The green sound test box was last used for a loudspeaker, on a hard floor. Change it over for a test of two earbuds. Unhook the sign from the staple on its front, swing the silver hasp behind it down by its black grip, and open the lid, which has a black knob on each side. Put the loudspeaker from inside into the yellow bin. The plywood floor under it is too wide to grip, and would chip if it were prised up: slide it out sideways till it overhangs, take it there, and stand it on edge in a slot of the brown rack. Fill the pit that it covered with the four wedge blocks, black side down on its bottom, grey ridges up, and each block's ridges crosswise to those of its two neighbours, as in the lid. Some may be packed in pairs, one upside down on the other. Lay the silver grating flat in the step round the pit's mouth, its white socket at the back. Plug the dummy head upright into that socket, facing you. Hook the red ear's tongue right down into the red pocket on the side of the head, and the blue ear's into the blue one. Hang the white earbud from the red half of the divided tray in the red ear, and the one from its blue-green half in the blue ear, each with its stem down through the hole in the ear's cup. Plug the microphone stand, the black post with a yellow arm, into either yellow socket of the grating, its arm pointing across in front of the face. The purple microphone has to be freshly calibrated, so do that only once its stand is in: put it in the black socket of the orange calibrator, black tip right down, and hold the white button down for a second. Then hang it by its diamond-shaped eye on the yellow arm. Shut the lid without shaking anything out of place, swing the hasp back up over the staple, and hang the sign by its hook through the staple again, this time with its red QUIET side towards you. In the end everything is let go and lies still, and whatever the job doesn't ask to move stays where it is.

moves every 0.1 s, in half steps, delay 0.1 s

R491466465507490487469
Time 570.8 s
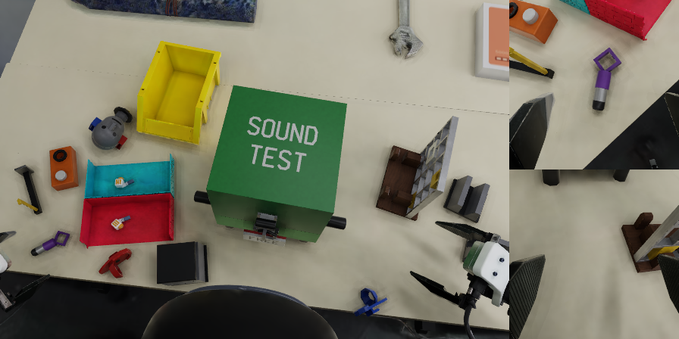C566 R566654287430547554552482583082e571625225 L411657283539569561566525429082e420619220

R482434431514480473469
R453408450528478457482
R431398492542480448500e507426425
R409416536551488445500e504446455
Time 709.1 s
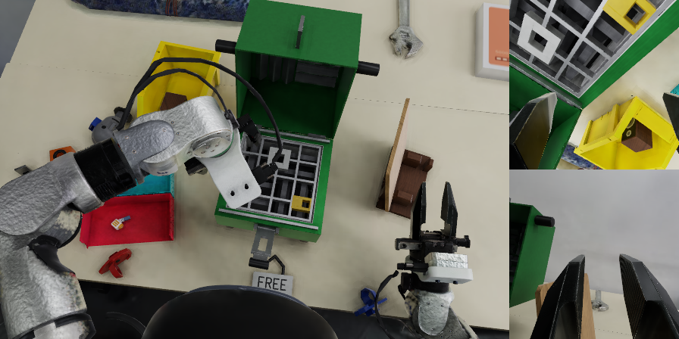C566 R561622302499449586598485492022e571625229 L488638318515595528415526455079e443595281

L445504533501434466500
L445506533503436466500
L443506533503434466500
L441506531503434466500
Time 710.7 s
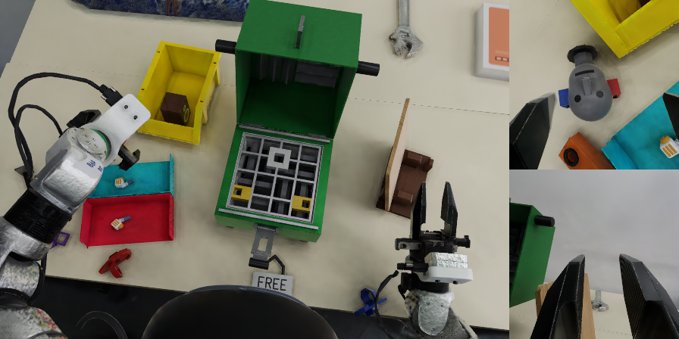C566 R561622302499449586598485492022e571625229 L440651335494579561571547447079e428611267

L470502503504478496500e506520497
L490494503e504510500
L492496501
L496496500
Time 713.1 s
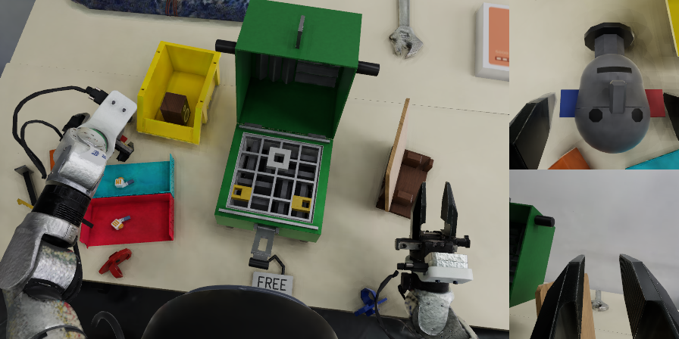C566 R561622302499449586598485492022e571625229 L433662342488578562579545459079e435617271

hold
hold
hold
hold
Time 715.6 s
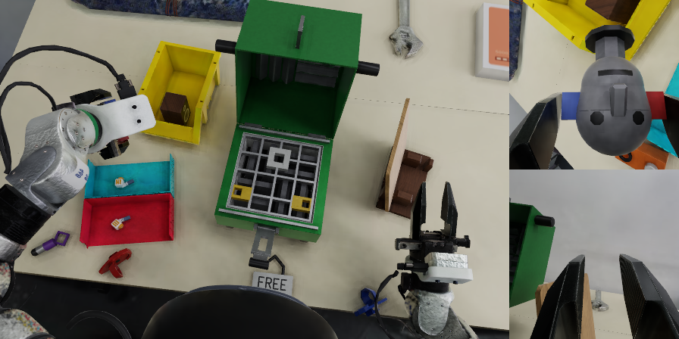C566 R561622302499449586598485492022e571625229 L447638334506579561522558422067e425602266

L576472491508562543490
L578474491510560543490
L582478491510560545490
L581478489512558545490
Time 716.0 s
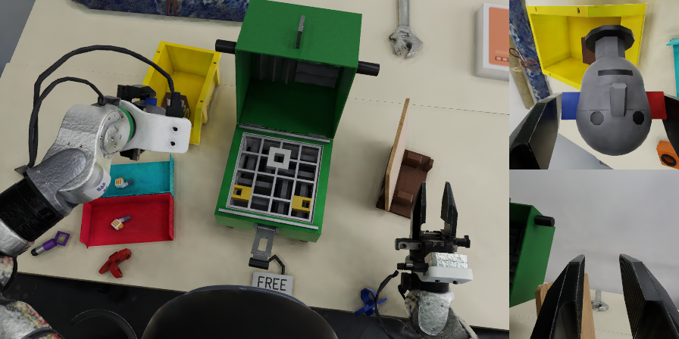C566 R561622302499449586598485492022e571625229 L461633331511579560476561424067e428598269

L581476489514558545490
L581478489514556547490
L583478489516556547490e543496534
L581480489518554549490e547496534
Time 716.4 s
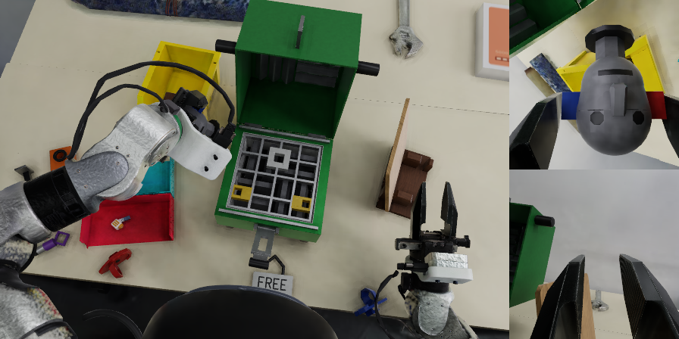C566 R561622302499449586598485492022e571625229 L474631329512579560440554441067e433596274

L580480491522552548490
L582474495524552546490
L578488491524550548490
L578496491524548548490
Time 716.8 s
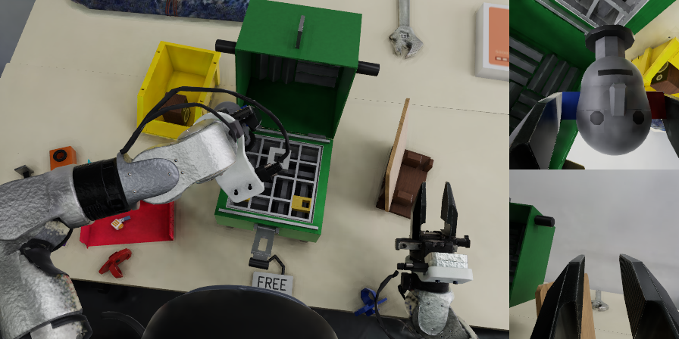C566 R561622302499449586598485492022e571625229 L492628325512576564408534478067e444594281

L578506491524548548490
L576512491524546548490
L548520498519530534490
L523526506514516521490
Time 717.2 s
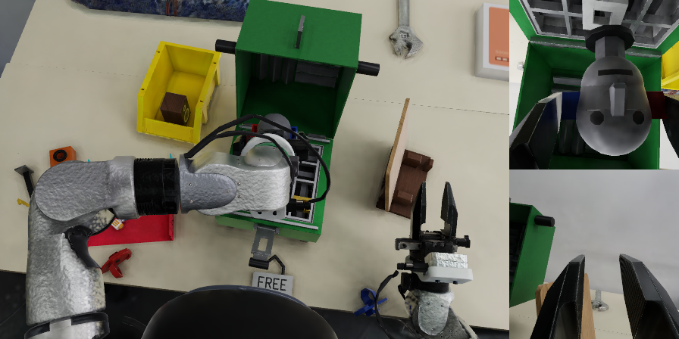C566 R561622302499449586598485492022e571625229 L507631321513571569401507512067e455592284

L503512514509502507490
L503502510
L501494510
L503492508
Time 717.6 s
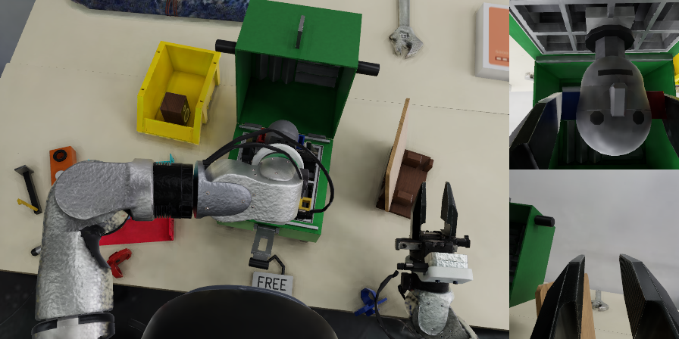C566 R561622302499449586598485492022e571625229 L509634321512570571401500517067e459593285

L503492508
L503492508
L503494506
L502494504
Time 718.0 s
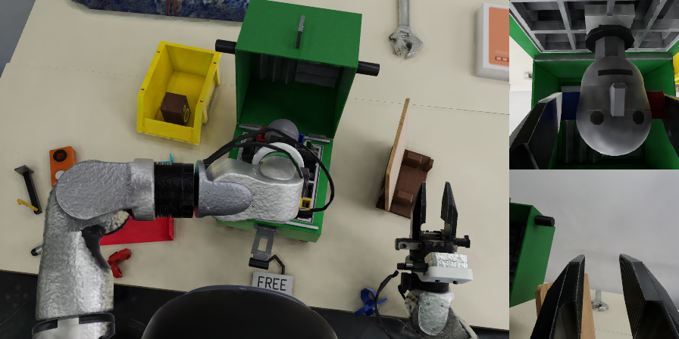C566 R561622302499449586598485492022e571625229 L509634322511569571401500516067e459593285

L502494502
L502496502
L502496502
hold
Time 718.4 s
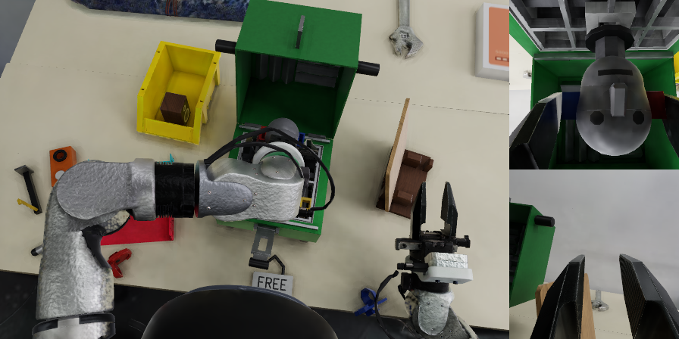C566 R561622302499449586598485492022e571625229 L509633322511569571401500516067e459593285

hold
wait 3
L500506500
L498512500
L498516502
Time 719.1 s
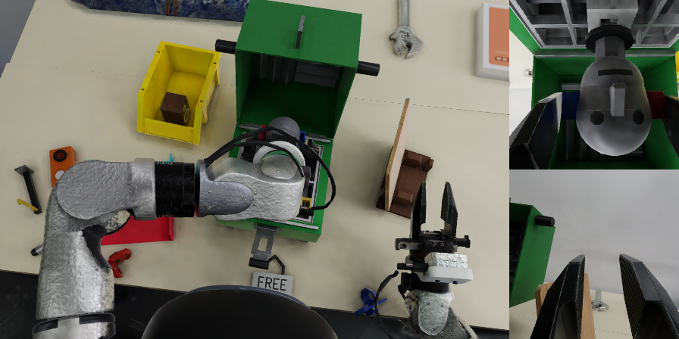C566 R561622302499449586598485492022e571625229 L509633322512569572401500516067e459593285

L496520500
L496522498500502502490
L496520498
L496520496
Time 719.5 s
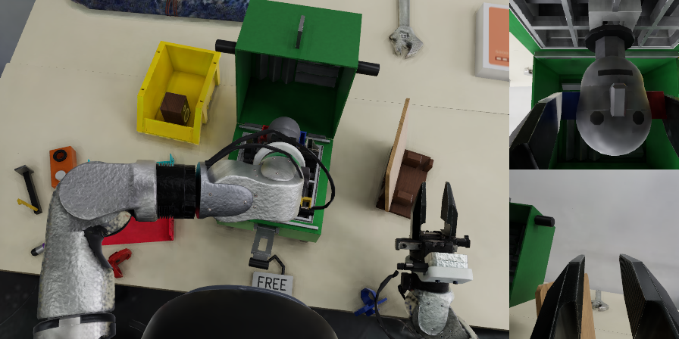C566 R561622302499449586598485492022e571625229 L509634323513567573401501516067e459594285

L494520497
L493520495
L493520495
L495520494
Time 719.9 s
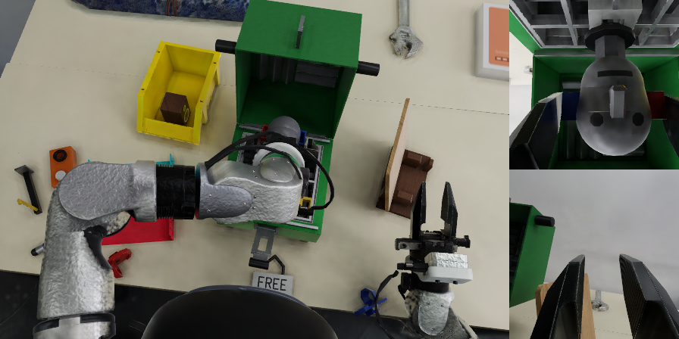C566 R561622302499449586598485492022e571625229 L509634323513566574401501517067e459594285

L495520494
L495520494
L495520494
L495504492494500503490
L495490492494500503490
L495492492
L498490498
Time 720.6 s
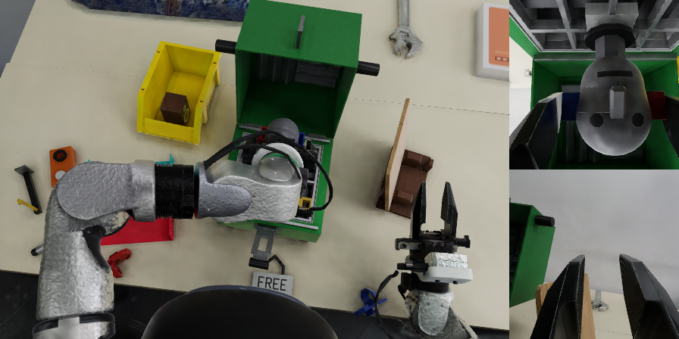C566 R561622302499449586598485492022e571625229 L509634322513568572401501517067e459594285

L500494500
L500494500
L500494500
L500494498
L500496500
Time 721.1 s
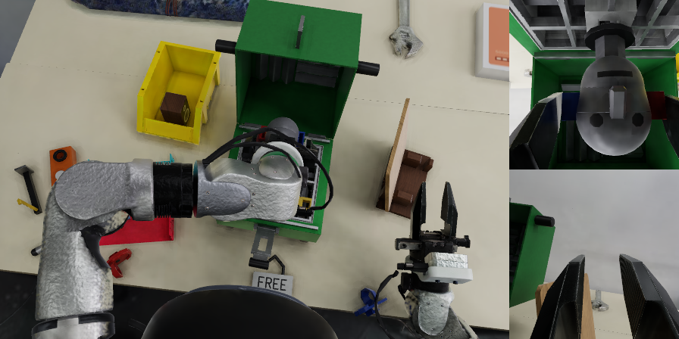C566 R561622302499449586598485492022e571625229 L509633322513568572401501517067e459593285

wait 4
L500506500
L500512502
L500514502
L500516502506500501490
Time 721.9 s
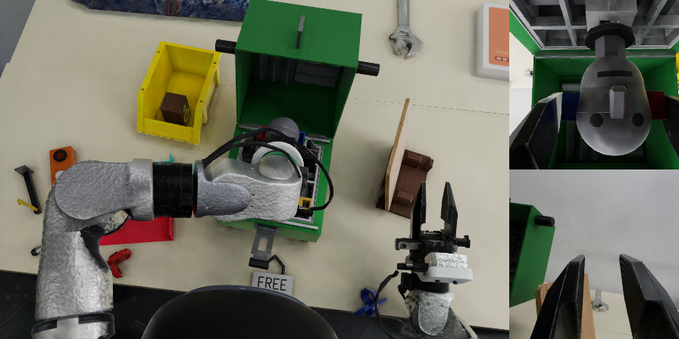C566 R561622302499449586598485492022e571625229 L509633322513569572401501517067e458593285

L496518500510500501490
L498518498510502501490
L498512498506502499490
L498506500
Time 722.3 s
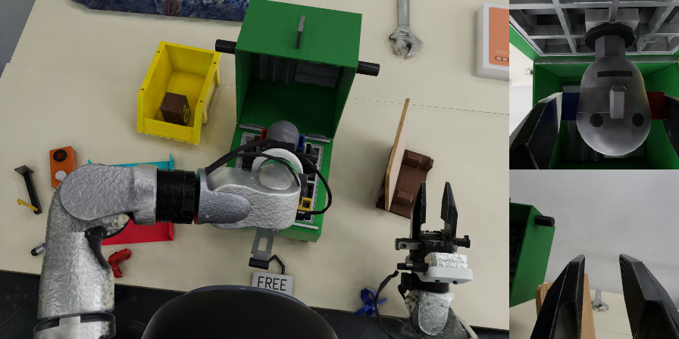C566 R561622302499449586598485492022e571625229 L509636322513566574402500518067e459596285

L498504498
L498506500
L498506500
L498506500
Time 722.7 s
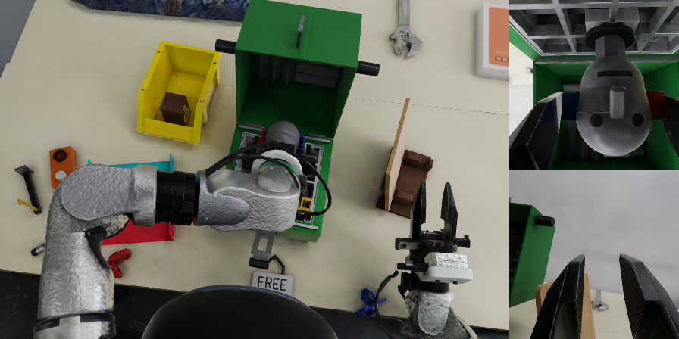C566 R561622302499449586598485492022e571625229 L509636322514565575402500518067e458596285

L498504500
hold
hold
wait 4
L498502500500500502514
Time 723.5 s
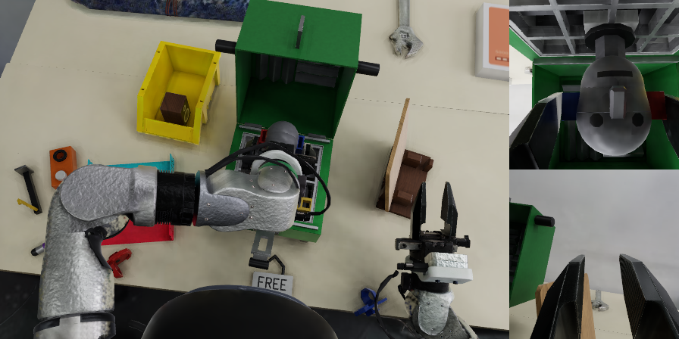C566 R561622302499449586598485492022e571625229 L509636322514564575402500518067e458596285

L500502500500500500514
L500502498500500500510
hold
hold
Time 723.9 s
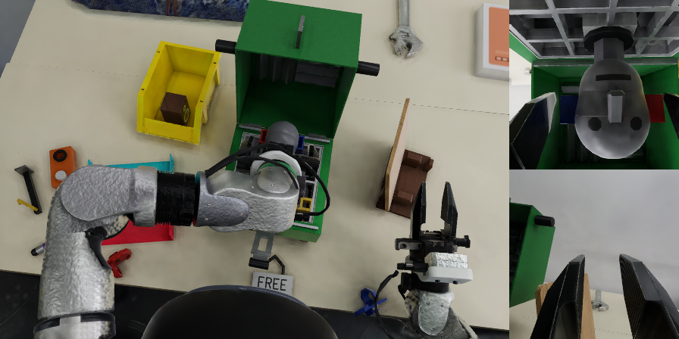C566 R561622302499449586598485492022e571625229 L509637322513564575402500518080e458596285

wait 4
L496476478
L492452455
L478454436479496492500
L467470427461494485500
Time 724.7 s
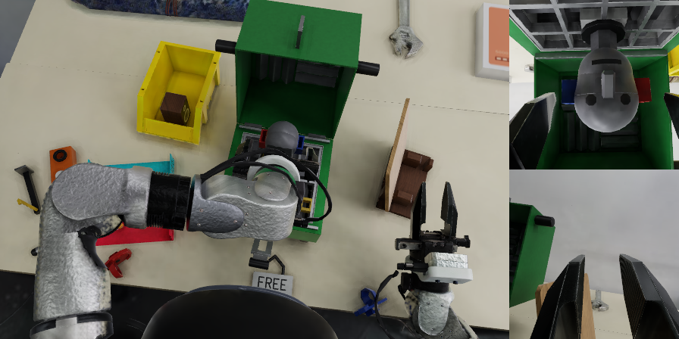C566 R561622302499449586598485492022e571625229 L507632318513565575401500517080e456594284

L453500426442488479500
L451518424434490476500
L445536425427488472500e421500467
L445538425429488470500e420504457
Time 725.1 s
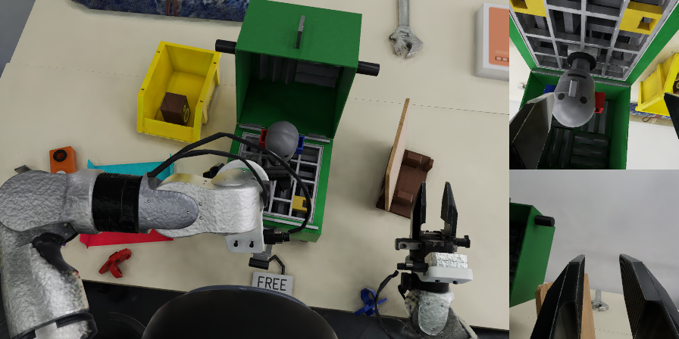C566 R561622302499449586598485492022e571625229 L497632307516584553401516504080e444593281

L445542421429486470500
L447544418429486468500
L447536422433482466500
L447530428435478464500
